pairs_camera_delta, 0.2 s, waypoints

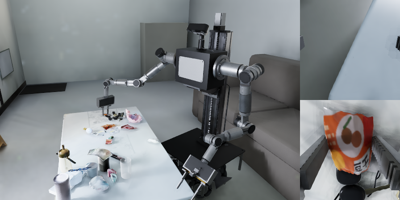R -416 129 2111, -11 88 46, 78 -21 58, 40. L 179 465 1143, -58 79 -18, -63 -30 71, 92. Base. Camera 862, 0 -94 -34

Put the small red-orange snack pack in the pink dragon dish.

R: position x=+0 y=+0 z=+0 grip=-5 | L: position x=+0 y=+0 z=+0 | base forward=+0 left=+0 turn_left=+0.0
